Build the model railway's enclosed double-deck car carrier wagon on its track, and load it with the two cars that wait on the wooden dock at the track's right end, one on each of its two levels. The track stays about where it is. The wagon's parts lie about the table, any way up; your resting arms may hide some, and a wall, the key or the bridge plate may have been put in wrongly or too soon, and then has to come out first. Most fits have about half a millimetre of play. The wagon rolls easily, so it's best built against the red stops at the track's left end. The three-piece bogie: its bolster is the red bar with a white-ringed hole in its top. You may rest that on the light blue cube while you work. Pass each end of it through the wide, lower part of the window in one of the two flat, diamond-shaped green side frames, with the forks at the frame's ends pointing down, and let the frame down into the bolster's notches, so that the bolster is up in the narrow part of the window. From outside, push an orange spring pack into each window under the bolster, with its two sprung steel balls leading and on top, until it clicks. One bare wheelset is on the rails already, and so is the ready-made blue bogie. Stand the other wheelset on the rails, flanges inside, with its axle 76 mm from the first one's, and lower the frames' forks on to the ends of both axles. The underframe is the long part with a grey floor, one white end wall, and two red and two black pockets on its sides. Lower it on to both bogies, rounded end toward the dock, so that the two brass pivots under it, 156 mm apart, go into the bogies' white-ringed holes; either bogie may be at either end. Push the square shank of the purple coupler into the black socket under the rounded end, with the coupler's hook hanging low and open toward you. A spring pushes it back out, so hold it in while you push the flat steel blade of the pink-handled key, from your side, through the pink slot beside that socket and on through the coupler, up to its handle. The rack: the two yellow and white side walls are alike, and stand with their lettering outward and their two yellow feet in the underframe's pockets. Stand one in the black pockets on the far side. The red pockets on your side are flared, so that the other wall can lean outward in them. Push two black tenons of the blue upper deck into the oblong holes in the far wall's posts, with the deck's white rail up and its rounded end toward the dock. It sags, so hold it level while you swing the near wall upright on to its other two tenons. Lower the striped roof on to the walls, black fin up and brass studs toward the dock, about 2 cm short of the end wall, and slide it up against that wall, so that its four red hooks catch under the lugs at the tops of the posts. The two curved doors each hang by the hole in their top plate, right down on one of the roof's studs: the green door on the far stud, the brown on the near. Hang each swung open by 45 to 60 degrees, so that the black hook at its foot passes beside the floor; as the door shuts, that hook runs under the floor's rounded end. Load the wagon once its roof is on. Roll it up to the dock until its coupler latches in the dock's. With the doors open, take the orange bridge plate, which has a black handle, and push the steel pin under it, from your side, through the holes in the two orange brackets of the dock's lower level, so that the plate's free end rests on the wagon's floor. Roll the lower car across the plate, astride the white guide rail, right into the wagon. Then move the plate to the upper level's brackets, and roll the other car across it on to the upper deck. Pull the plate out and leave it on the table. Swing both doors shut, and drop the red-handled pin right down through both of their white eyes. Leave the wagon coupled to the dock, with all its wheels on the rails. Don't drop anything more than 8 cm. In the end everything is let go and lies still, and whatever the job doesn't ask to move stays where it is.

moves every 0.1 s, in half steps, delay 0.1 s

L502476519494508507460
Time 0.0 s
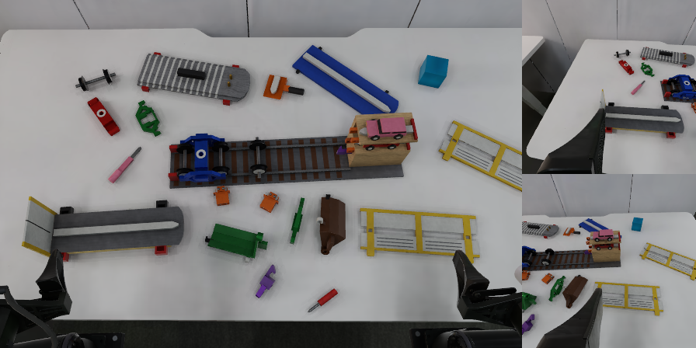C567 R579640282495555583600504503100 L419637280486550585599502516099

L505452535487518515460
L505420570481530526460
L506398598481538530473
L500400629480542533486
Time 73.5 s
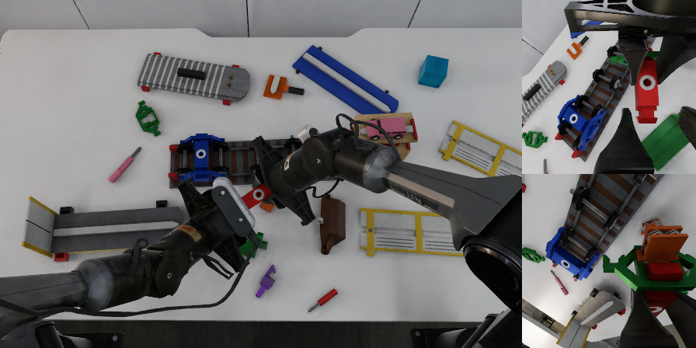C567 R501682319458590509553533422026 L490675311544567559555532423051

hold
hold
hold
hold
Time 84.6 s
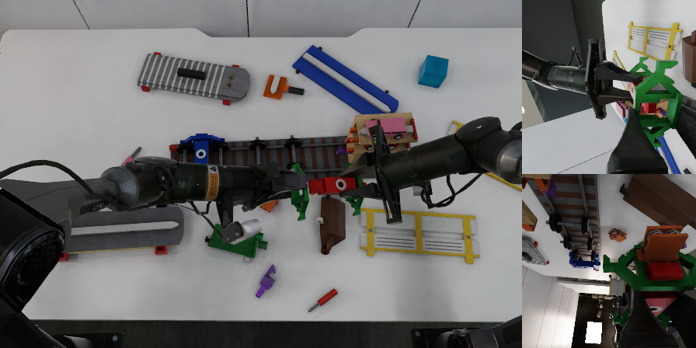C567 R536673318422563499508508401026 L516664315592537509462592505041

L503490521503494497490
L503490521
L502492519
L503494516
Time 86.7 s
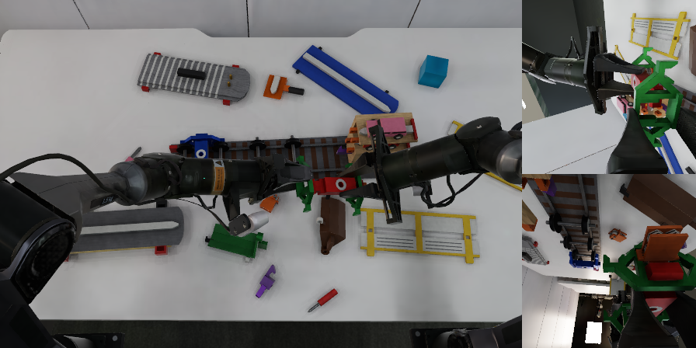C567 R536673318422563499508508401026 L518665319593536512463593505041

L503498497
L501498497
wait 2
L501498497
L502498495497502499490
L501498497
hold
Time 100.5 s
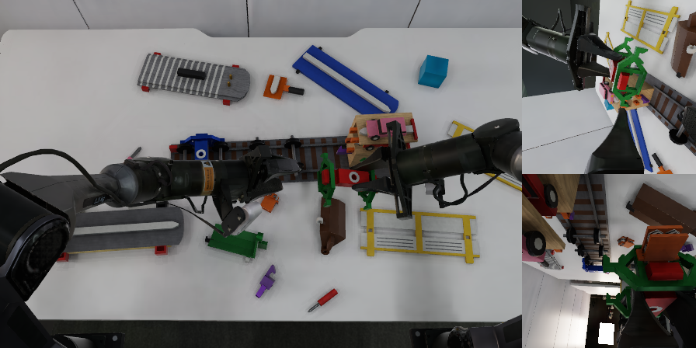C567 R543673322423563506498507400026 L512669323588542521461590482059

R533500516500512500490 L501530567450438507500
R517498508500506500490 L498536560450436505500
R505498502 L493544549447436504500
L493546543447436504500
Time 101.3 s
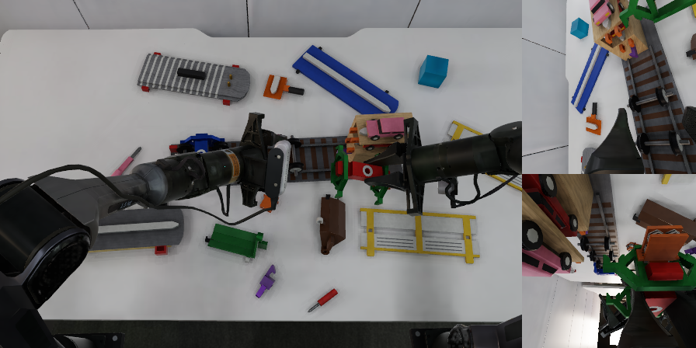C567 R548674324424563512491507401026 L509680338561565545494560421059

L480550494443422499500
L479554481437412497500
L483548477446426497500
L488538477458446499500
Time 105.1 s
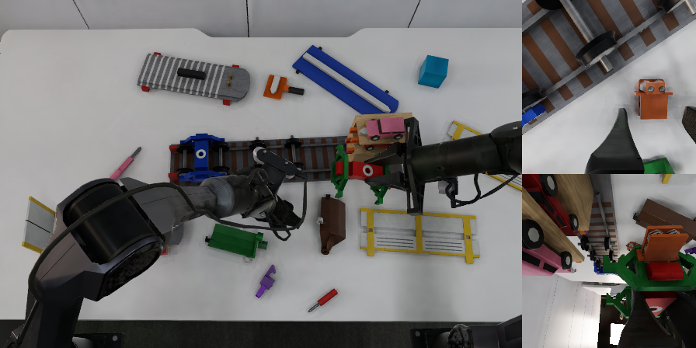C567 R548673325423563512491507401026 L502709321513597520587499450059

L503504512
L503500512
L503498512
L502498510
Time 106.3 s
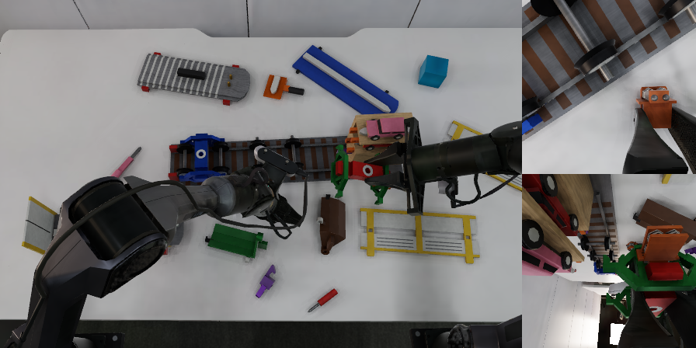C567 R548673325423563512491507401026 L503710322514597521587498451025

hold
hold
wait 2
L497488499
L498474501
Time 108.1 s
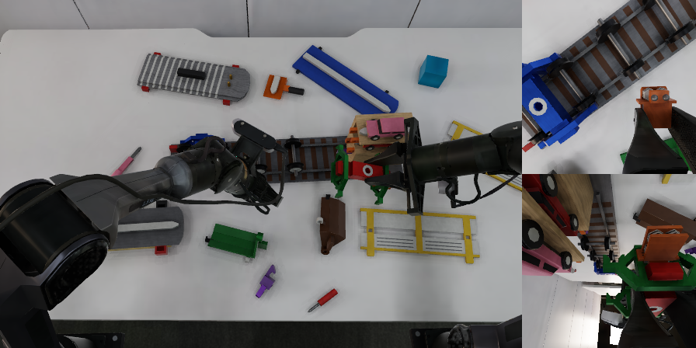C567 R548673325423563512491507401026 L493693328519595523584496446025

R449446542517488499490 L460470498502508495490
R427434552520480500490 L462470497504508494490
R401430563521474497490 L462470497506510493490
R387434570520470496490 L460472494506510493490
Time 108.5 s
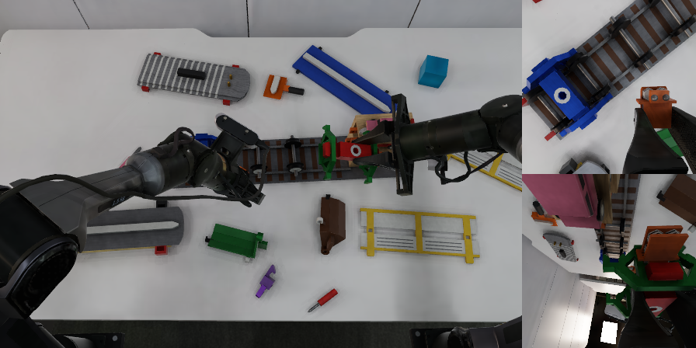C567 R540664333423562513498518402026 L486689328523595522582494442025

R366450563516468491490 L460472494508510494490
R355462558512468488490 L460472494508510494490
R345478540510470483490 L459474492508510494490
R339490527509472481490 L461476491510510493490
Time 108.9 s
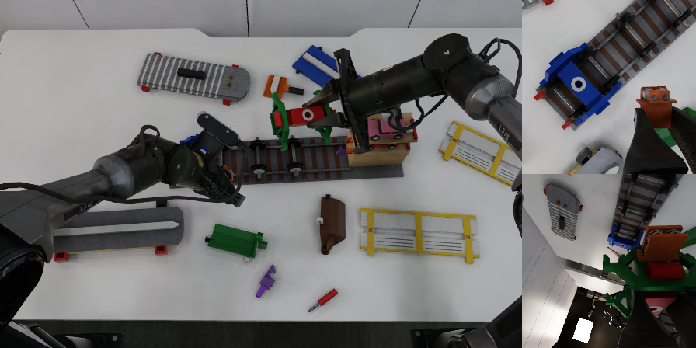C567 R517654344424565504518528406026 L479685327527594523578493438025

R345508505506476480490 L459478487510510493490
R353520493506482480490 L459480485513510494490
R374528481505488481490 L451482478514512496490
R391532476503492483490 L448484472516514497490
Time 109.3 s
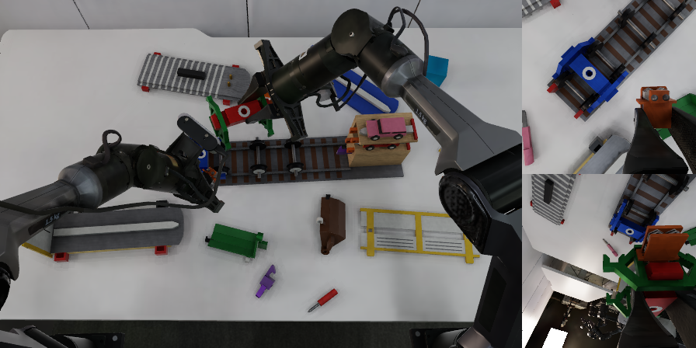C567 R492655344432573495535528411026 L472682324531592525574493433025

R417530475502496486490 L440496454517518499490
R433530477503498488490 L434506440518522501490
R448528477502500490490 L435526417516528506490
R455524478503502492490 L440540404513532510490
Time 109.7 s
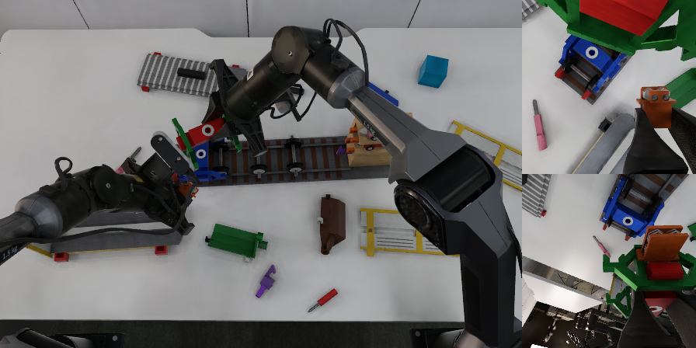C567 R478660339439579491542523412026 L462681316535589528566498425025

R462524478504502494490 L458554396503532512490
R464524479504502494490 L475560393495532513490
R467524480505502496490 L494554413490526511490
R471528478504504494490 L508546429487522510490
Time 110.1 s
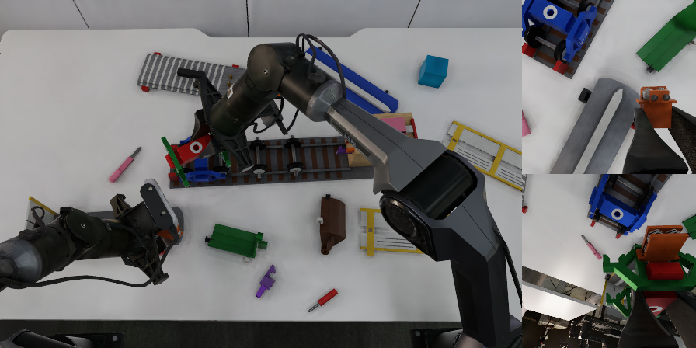C567 R474664333444582489545519413026 L456690299535591522551501414025

R477532477502504495490 L520530461491514509490
R481536476502504495490 L525520478492508506490
R484536474502504495490 L524510494495504504490
R487532475502504495490 L524502505
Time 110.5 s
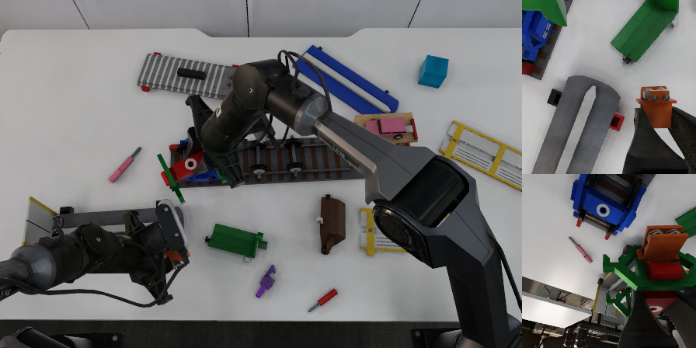C567 R472668327447584488546516412026 L459694293533593515544499410025

R491526474502504495490 L516500506
R493522475503504497490 L508502503
R498520475503504497490
R502520475503504497490
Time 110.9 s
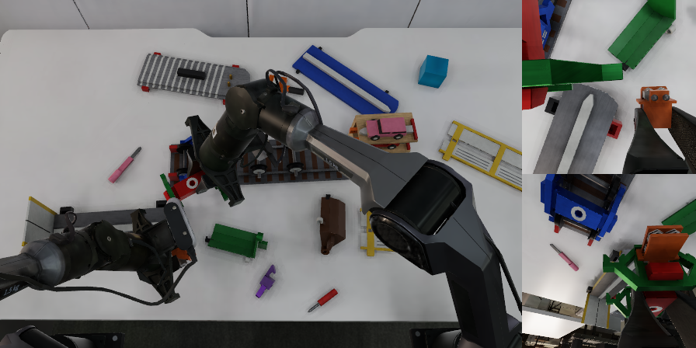C567 R472674321452587485546510412026 L462694293533593514543499410025

R505520476505504496490
R507520475505504496490
R509518476504504498490
R511518475504504498490
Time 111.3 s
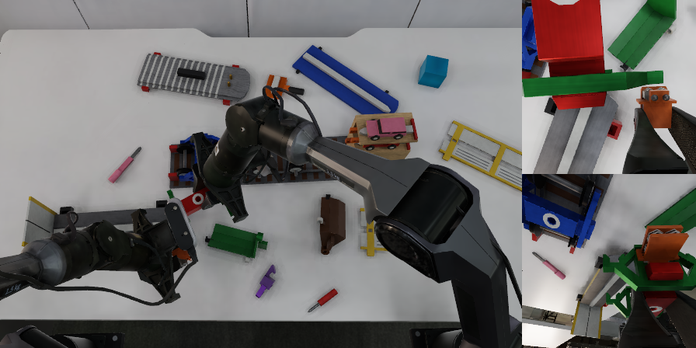C567 R475679314457589483546505411026 L462694293532594514543499410025

R514518476503504497490
R514516476503504497490
R514516476504504498490
R516518477504504498490
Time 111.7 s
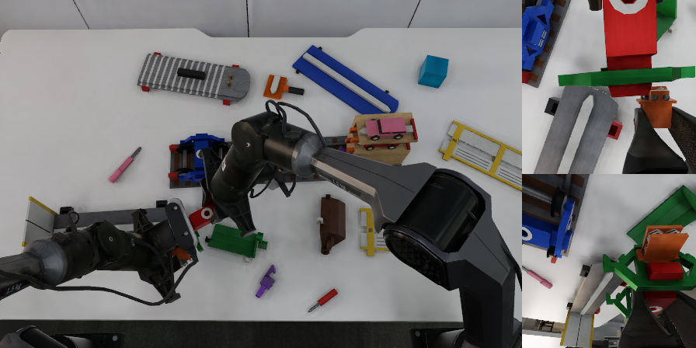C567 R478681309460590481545502411026 L462694293532594514543499410025

R517518479504504498490
R517516479502504499490
R512512484502504499490
R508510488
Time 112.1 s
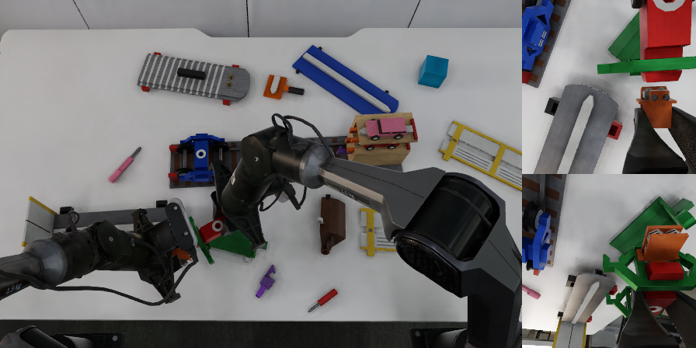C567 R483685304463591480545498410026 L462694293532594514543499410026

R500504496
R494500501506502504490
R489498505506502504490
R489498505506502504490
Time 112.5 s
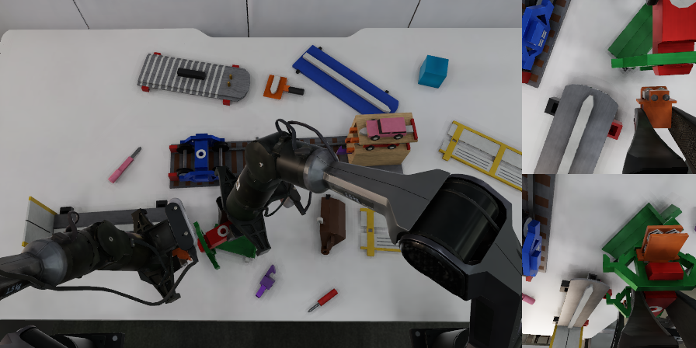C567 R485686302464591479544497410026 L462694293532594514543499410026

R489498505506502504490
R490498507506502504490
R493498505
R497500503
hold
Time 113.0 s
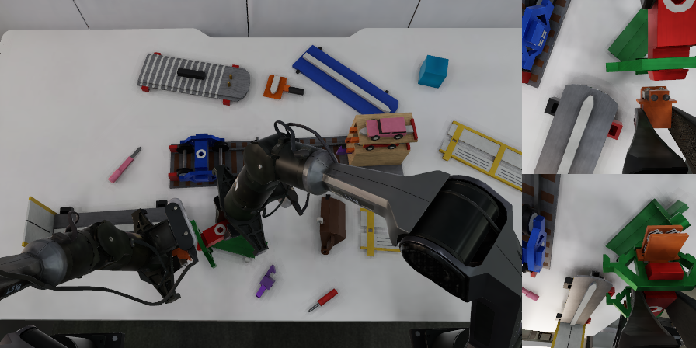C567 R484685303463591482544500410026 L462694293532594514543499410026

hold
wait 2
L505500502499498498490
L511500504
L514498507
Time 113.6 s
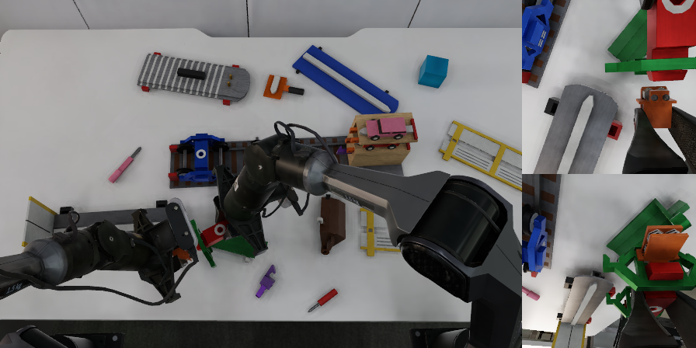C567 R484685303463591482543500410026 L462694293532594514543499410026

L516498506501498497490
L511500504
L505500502
hold
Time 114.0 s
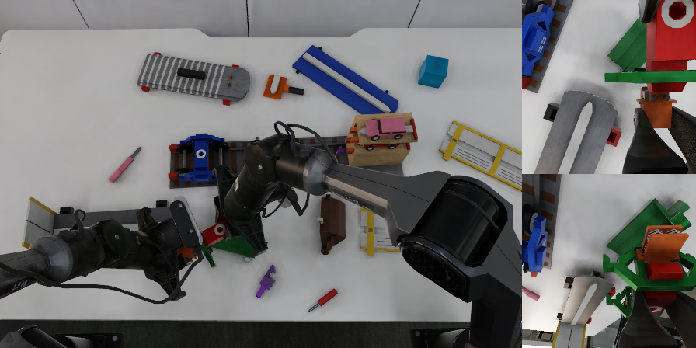C567 R484685303463591482543500410026 L464694294533593514544498410026

hold
hold
hold
L506498504
L510498507
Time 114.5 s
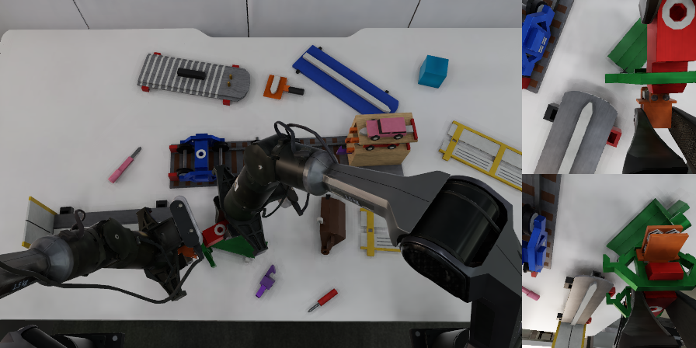C567 R484685303463591482543500410026 L464694294533593515544498410026

L513498510
L513498510
L513498510
L514496511
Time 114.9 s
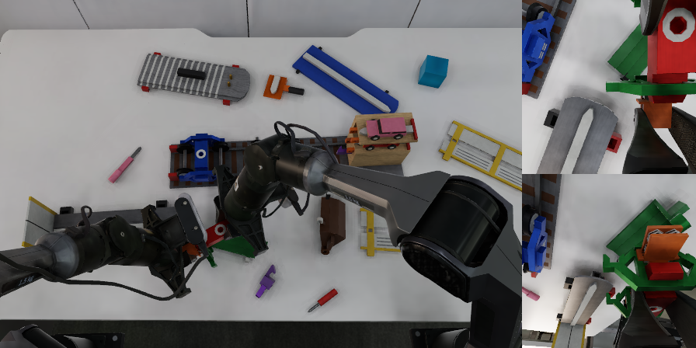C567 R484686303463591482544500410026 L466694295533593514544498410026

L515494513
R495498498 L518492516
R495498498 L519492518
R494498496 L521490517
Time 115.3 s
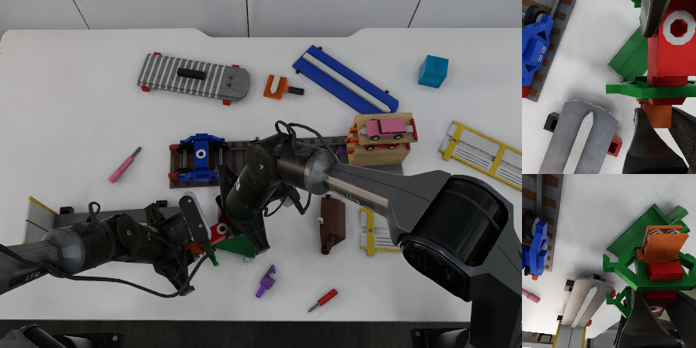C567 R485686304464592483543500410026 L467695296532594513544498410026

R493496494 L521490519
R492496492 L523488518
R490496493 L521488517
R490496491 L515488515
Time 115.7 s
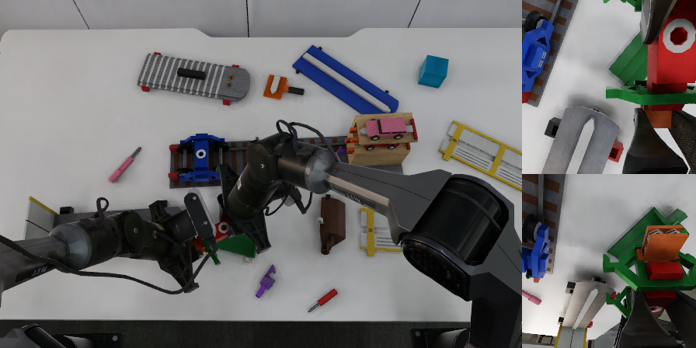C567 R485686304464592483543500410026 L469695297532594513544498410026

R490496493 L510490513
R493496494 L509490511
R493496494 L509490511
R493496494 L509492511
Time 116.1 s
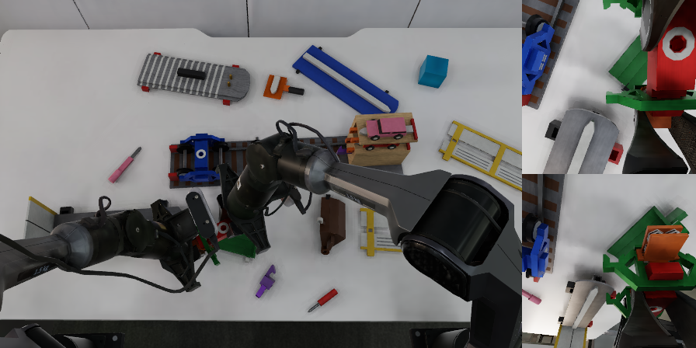C567 R485686304464592483543500410026 L470694297532594513543498410026

R493496494 L509492511
R493498494 L509490511
R493496494 L500496504501498497490
R493496494 L491500495498500501490
R493496494 L491500495498500501527
R494496496 L494500496500498500527
R495496498 L495498498500498500522
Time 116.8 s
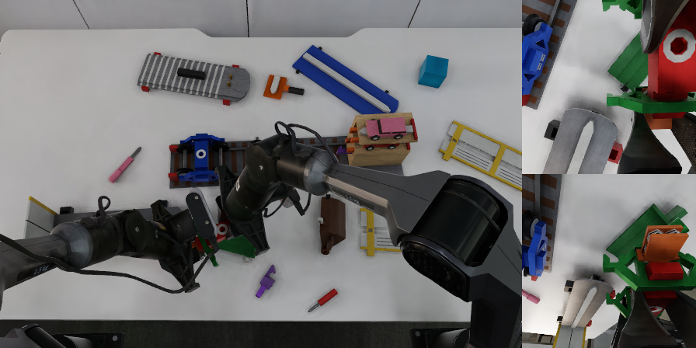C567 R485686303464592483543500410026 L470695297532594512543497410030

R505500511 L497498499500498500505
R506500515 L498496501
R506502515 L498496501
R507502512
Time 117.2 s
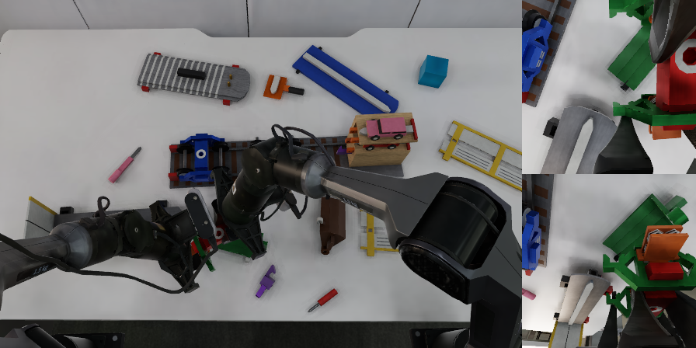C567 R483686301463591481544499410026 L469695297532594512543497410052

R507502510 L492476497
R507504506 L484456494
R506504504 L478442490
R505502502 L476440486
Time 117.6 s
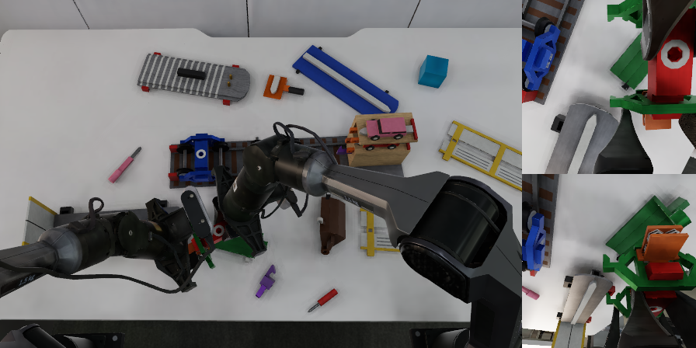C567 R483685302462591482543500410026 L468690297532594514544499410052

R504502498 L482460488
R504502498 L488482492
L494496496
hold
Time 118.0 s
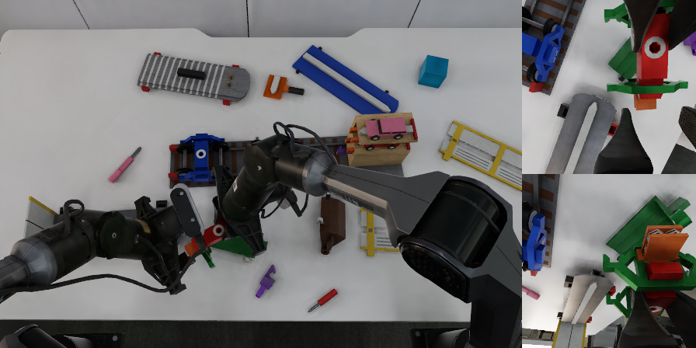C567 R483685303462591482543500410026 L466684295532594513543498410052

hold
hold
hold
hold
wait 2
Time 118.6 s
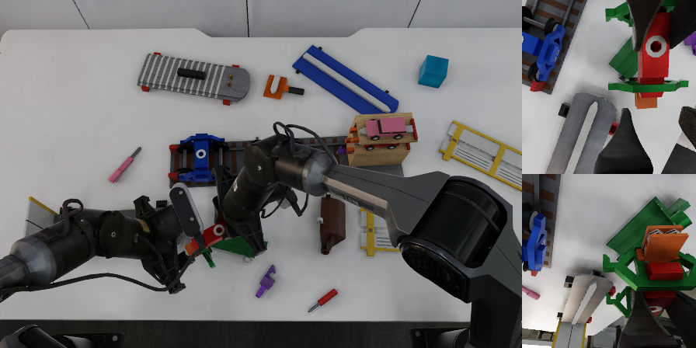C567 R483685303462591482543500410026 L465684295532594513543498410052

L490486513505490498500
L480474524511478495500
R502490510508490503490 L462458539517462490500
R504480520517480503490 L450452544521450488500
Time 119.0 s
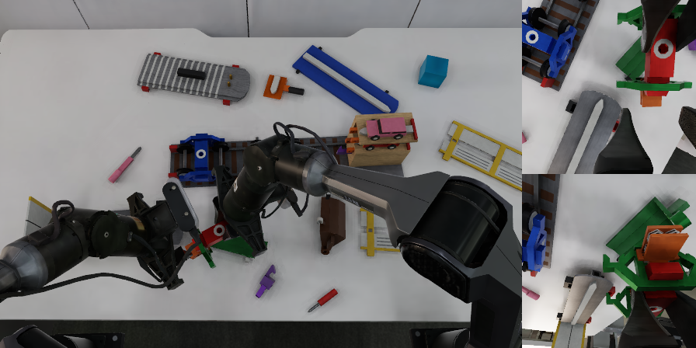C567 R484685303463591482543500410026 L464682297532593517547499412052

R508472534531464506490 L435446546524440485500
R511466545538452507490 L427442548528434483500
R514466551544442507490 L424438545531432480500
R515468553547436503490 L422436541532432477500
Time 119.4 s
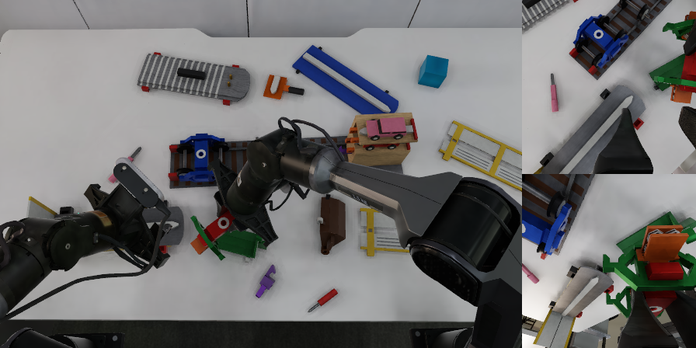C567 R486682307463592488561514422026 L453670306530585543576506435052

R516472550548432501490 L425438533533436475500
R517474547548430499490 L429438527533440475500
R516478546547430497490 L441448520528452479500
R515478544546430495490 L450458516524460481500
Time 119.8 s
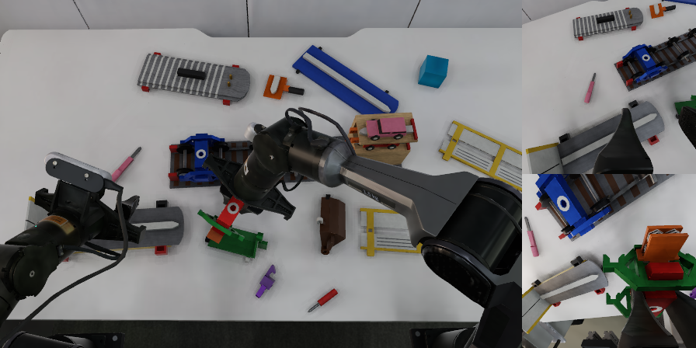C567 R489679314466594496585529457026 L441658311521572566595503467052

R512478543547428492490 L469478509515476489500
R510478542547428492490 L486492504508488494500
R509480540544428491490 L495500502
R508482538543428490490 L499504503
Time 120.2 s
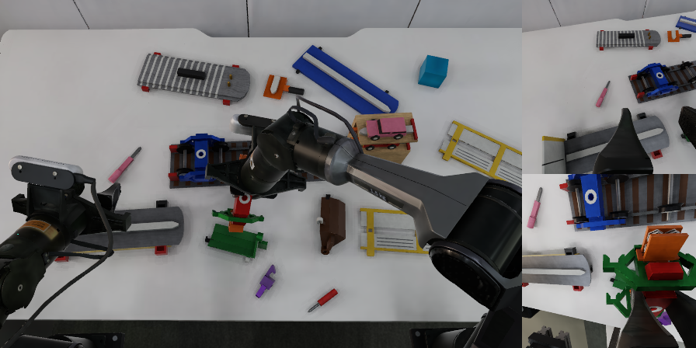C567 R493677318470595503595530502026 L436654313515565574598499481052

R506486534542426486490 L501504502
R506486533542426486490 L501504502
R505488531540426482490
R505490531538426483490
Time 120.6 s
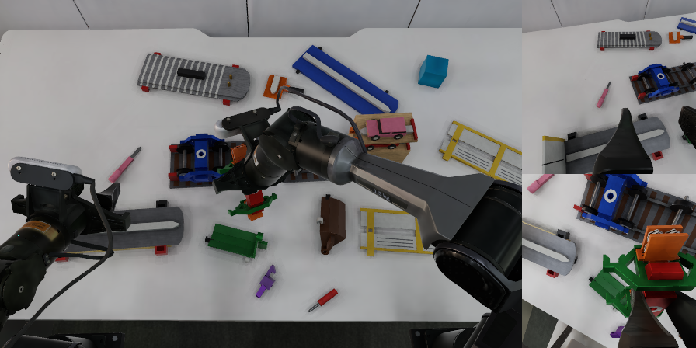C567 R496676323475596510587518545026 L436654313515565575598498482052

R506492528537426479490
R502494525537424479490
R502496523535424476490
R501498522533424475490
